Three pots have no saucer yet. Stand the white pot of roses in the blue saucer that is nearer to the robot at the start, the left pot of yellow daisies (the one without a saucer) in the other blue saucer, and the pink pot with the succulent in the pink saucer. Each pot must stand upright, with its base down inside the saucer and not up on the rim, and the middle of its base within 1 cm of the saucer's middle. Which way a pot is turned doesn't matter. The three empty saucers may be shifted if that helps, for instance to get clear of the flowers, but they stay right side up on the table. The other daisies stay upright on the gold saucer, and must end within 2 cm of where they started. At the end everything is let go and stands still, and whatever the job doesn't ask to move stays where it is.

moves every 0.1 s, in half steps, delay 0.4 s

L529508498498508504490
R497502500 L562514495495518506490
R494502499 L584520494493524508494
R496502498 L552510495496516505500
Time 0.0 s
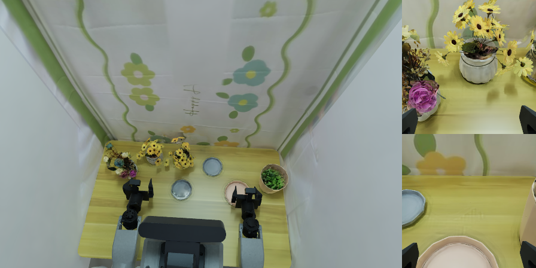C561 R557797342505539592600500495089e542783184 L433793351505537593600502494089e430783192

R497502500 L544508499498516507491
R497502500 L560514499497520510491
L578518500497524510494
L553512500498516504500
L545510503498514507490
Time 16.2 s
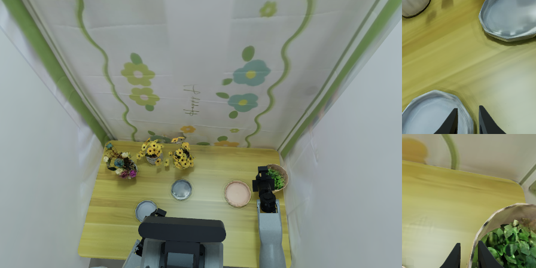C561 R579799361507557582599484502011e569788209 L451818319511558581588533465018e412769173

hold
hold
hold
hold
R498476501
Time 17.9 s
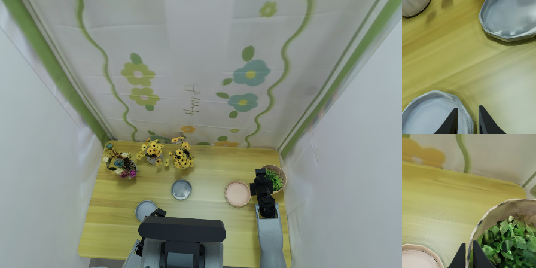C561 R571790352503558582599486507007e570786203 L451818319511558581588533465018e412769173

R443494471502490499494
R451486482504492499494
R444486493504492499494
R446490501503494498494e506502508
R444486505504494499494e505504514
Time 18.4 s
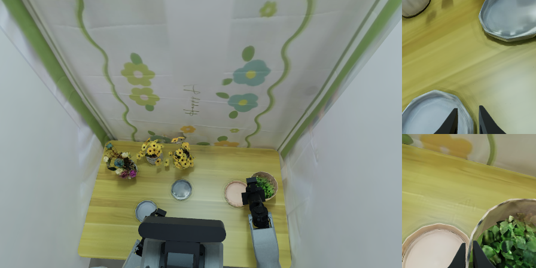C561 R560790343498558581598485513007e570783194 L451818319511558581588533465018e412769173

R469482509506494501494
R484482512506498498494
R483484513
R473484513504498499494
R477486513
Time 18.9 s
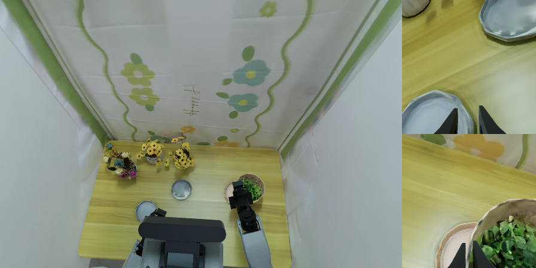C561 R545791340491558581597487520007e569782192 L451818319511558581588533465018e412769173

R484486512
R489488511504500499494e505504514
R487488510e510502513
R487488510504498499494
R489486511
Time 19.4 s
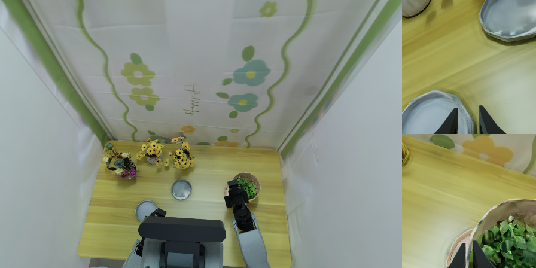C561 R540790341490558581596485522007e569783194 L451818319511558581588533465018e412769173

R494488509
R499488508
R500488507
R503488508
R503488508
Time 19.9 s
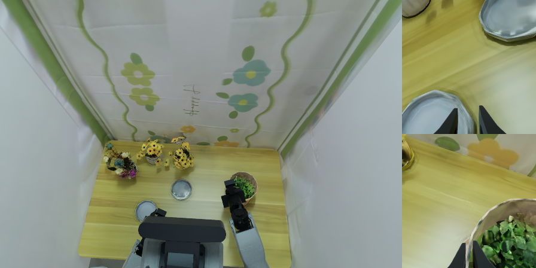C561 R537790342489558581596486523007e569784196 L451818319511558581588533465018e412769173

R502490506
R501492504
R500494503
R501496502
hold
hold
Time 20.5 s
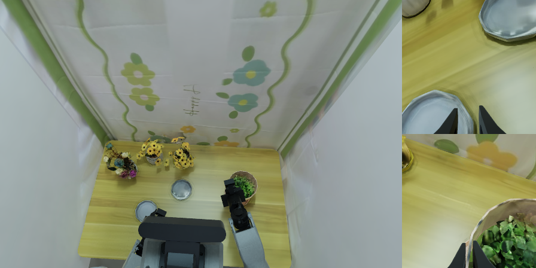C561 R536789343490557582596485523007e569784196 L451818319511558581588533465018e412769173

hold
R494518495499498498494
R487530490
R489532489
R493534488
R497530492
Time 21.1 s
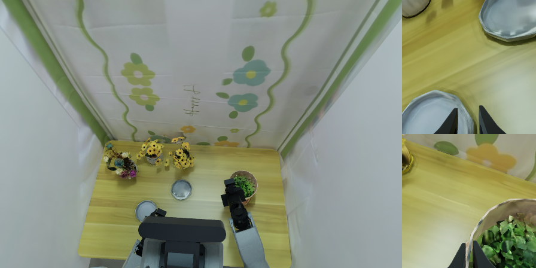C561 R537789343490556582596484522007e569784196 L451818319511558581588533465018e412769173

R499528496
R496526495
R496520495e512496499
R496520495e513496497
R499520496
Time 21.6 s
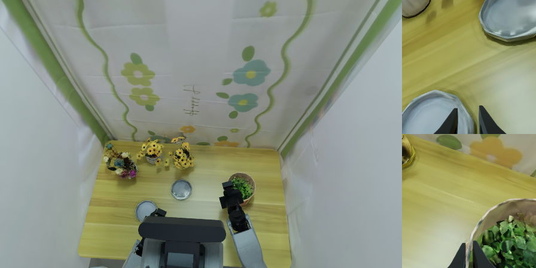C561 R535794342490556582596484523007e569783194 L451818319511558581588533465018e412769173

R502522496
R499516496
R499512496
R499508496
R499508496
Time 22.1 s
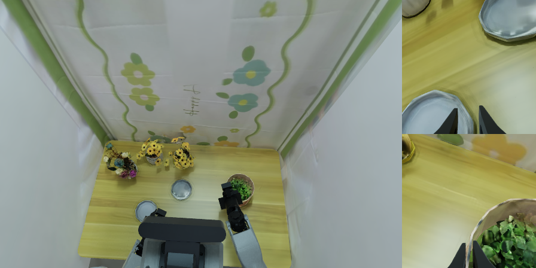C561 R534798342490556582596484523007e570783194 L451818319511558581588533465018e412769173

R498508494
R499508496
R499508496
R499506496
R500506497
R500504497
hold
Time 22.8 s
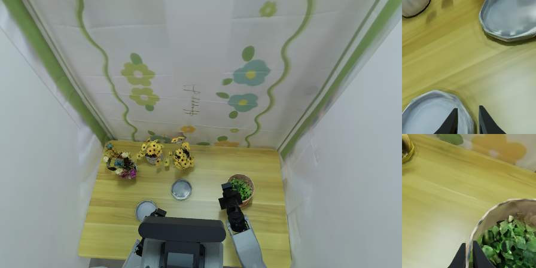C561 R535799342490556582596484523007e570783194 L451818319511558581588533465018e412769173

R499502498498498501516
R499502498498498501516
R499502498498500501514
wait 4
R496478501
R493458500
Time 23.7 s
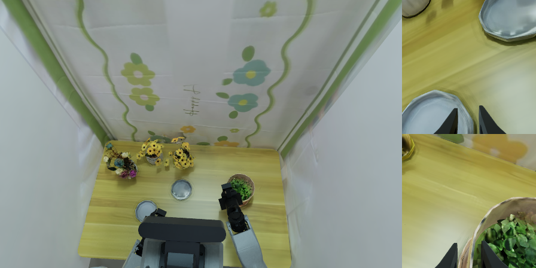C561 R535799342489556582596484524021e571782194 L451818319511558581588533465018e412769173

R490440497504500502507
R492434496508502504507
R502446476516510511527
R508456458521514517524
R512476433511516517540
R512486427503514513531
R511480439503514510519
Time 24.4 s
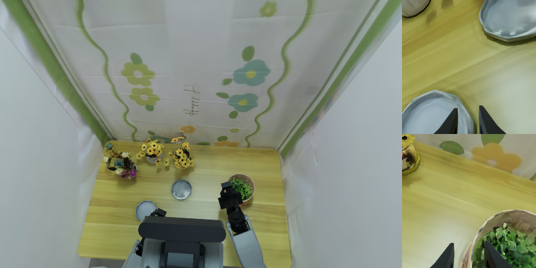C561 R534788340490553584596485522031e569782192 L451818319511558581588533465018e412769173

R508488464502508506500
R504494469500506507512e499478466
R509490473502506506512e504478469
R510490470502506503507
R505496474500504503500
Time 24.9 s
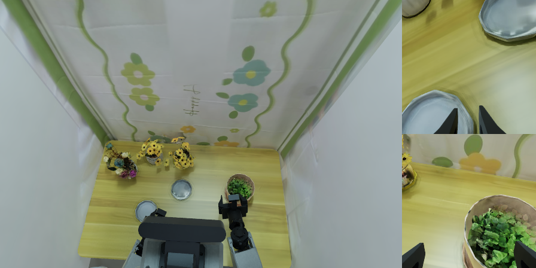C561 R537782327495545589599494509078e561775174 L451818319511558581588533465018e412769173

R504496479500504503500
R505494484
R503494485502504503500
R505496486
R506496485500504503500e506486485
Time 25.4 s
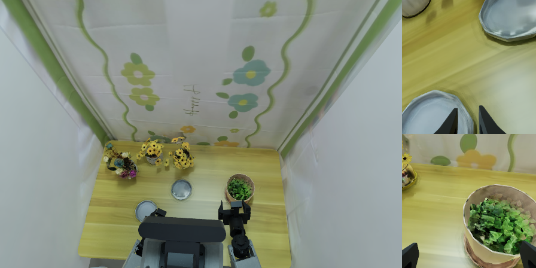C561 R538780321497545589600497505089e560770167 L451818319511558581588533465018e412769173

R504496489e513490490
R501496494
hold
hold
hold
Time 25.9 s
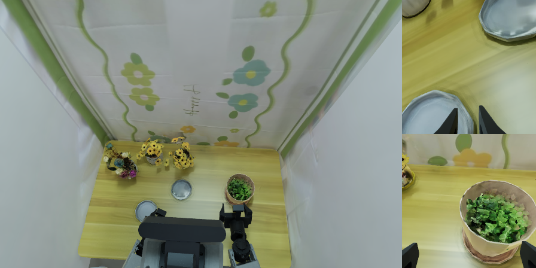C561 R539780317499544590600500501089e559767163 L451818319511558581588533465018e412769173

L511498527495500486500
L523498556491500474500
L517494555494498479500
L514482567499498478500
L522488569494500472500
L516498551491500479500
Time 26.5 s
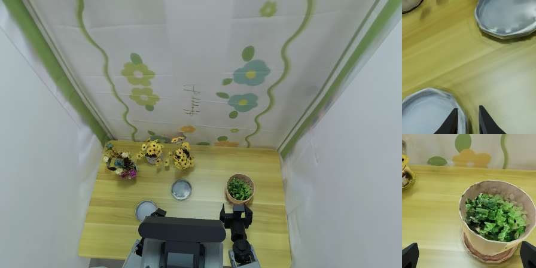C561 R540779317499544590600500501089e560767162 L453820319515561578589526463018e413770174

L516492561494498479500
L522488569494498472500
L516496553494498479500
L518492557495498481500
L520492553493500478500
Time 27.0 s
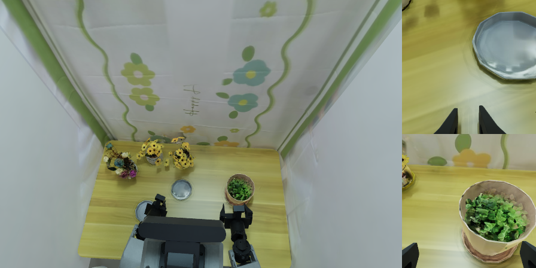C561 R540779317499544590600500501089e560767162 L457819333526562574593505463018e419779187

L516500551491500479500
L510496536496500488500
L509492531497500490500
L509496528497500490500
L509498528497500490500
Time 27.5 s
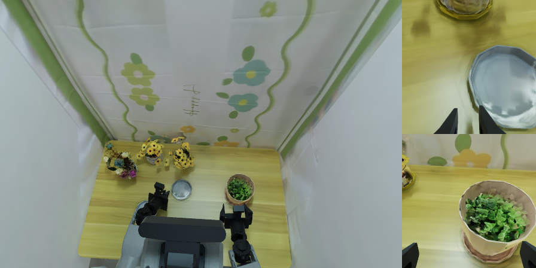C561 R540779317499544590600500501089e560767162 L462819344538561569592485464018e425785198

L510500523496500491500
L505494524497500492500
L504494522498500494500e491506524
L505496519498500491500e489506521
L502498519498500494500
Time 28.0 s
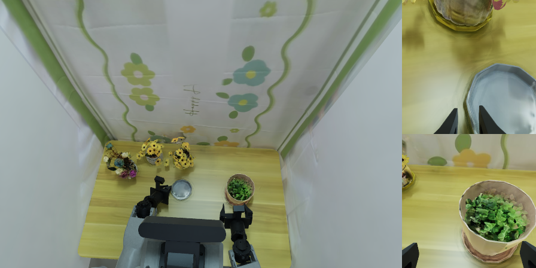C561 R540779317499544590600500501089e560767162 L464819350543560567590475464018e428788206

L503500513
L503496510
L502496506
L501498504
L501498502
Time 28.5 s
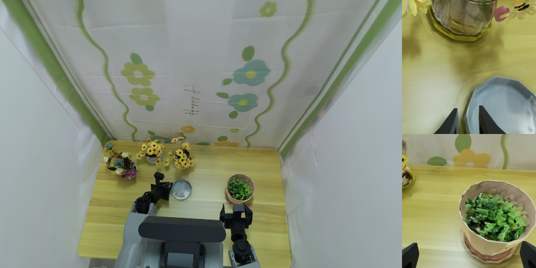C561 R540779317499544590600500501089e560767162 L465819354547559566588469465018e428789210

hold
L501496502
L500496503
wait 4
L503512498499500498500
L508520497
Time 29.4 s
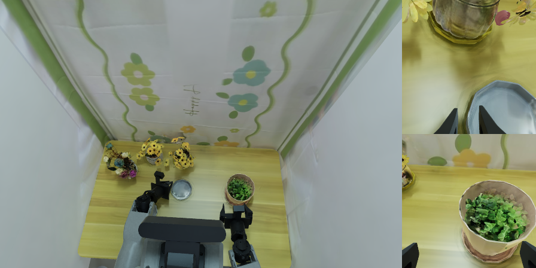C561 R540779317499544590600500501089e560767162 L466819355547559566588469465018e428789211

L508524497
L508518497
L508516497
L508514497e487498500
L506518495e484498499
L506518495
L499516498
L499510498500500500481
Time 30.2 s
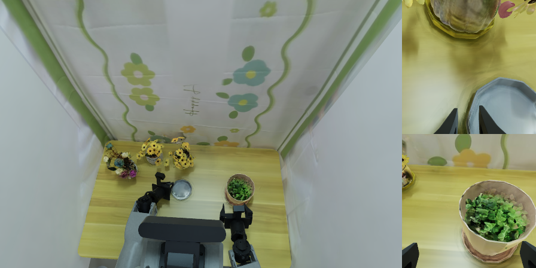C561 R540779317499544590600500501089e560767162 L467822355547559566588468465018e428790211

L499504498500500500481
L499502498500500500493
hold
hold
hold
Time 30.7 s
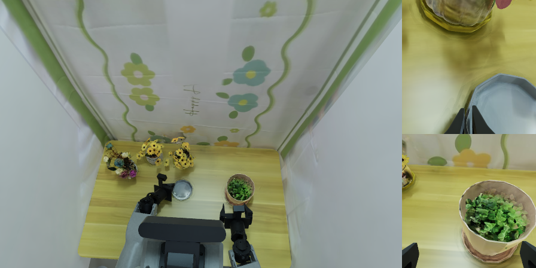C561 R540779317499544590600500501089e560767162 L469825354548558565588467465004e427789211

hold
hold
hold
hold
L501490502500500500514
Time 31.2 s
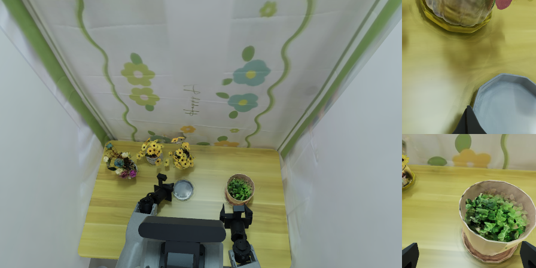C561 R540779317499544590600500501089e560767162 L469825354548558565588467465000e427789211

L503478500500500500507
L507480500500502500518
L513482500503502500512
L510500500501500502509
L504510499
L503512500e486500501
L500514500e482500503
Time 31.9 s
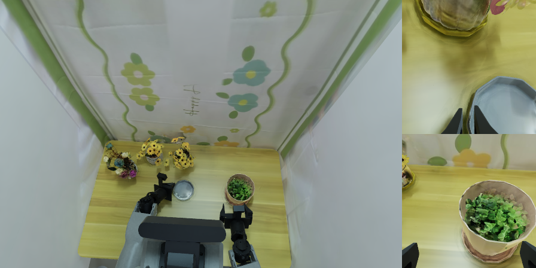C561 R540779317499544590600500501089e560767162 L469823354549558565587467464014e427789211

L503514498
L498514501
L501508502
L501502502502500499481
L501498502502500499481
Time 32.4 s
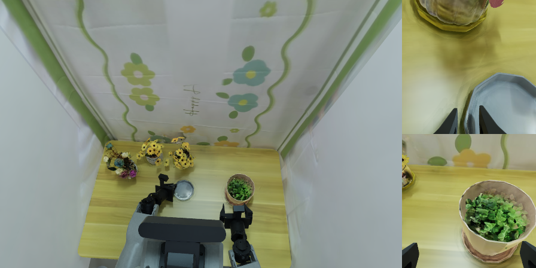C561 R540779317499544590600500501089e560767162 L470825354548559565588468464019e426789211

L500500503500500500492
L500502500498500501494
L500500500500500500495
L498500501500500500495
hold
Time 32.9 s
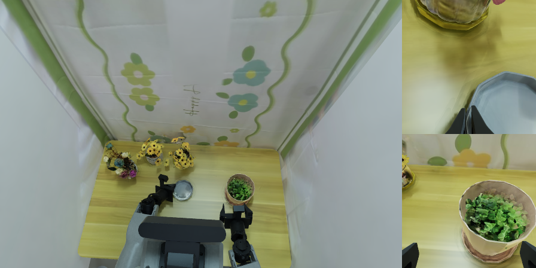C561 R540779317499544590600500501089e560767162 L470826354549558566587467464006e425789211

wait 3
L500482500
L499464498
L500452497
L500446500
L491456494500506500495
L486464488499514498495e439494509
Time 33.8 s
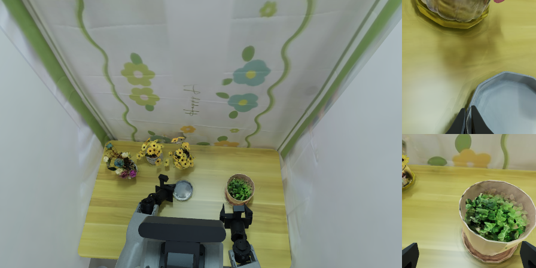C561 R540779317499544590600500501089e560767162 L470826354548559565587467464005e425789212

L477494487500518500495e419490512
L471522489502518503495
L482546493501512502495
L494552495
L505536496
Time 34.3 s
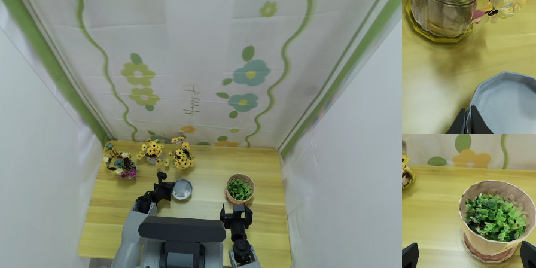C561 R540779317499544590600500501089e560767162 L469816352553559562585466459005e420789212

L506520498e484498505
L503510500e482496506
L503504500502502499514
L497500502500502500514
L498500501500500500512
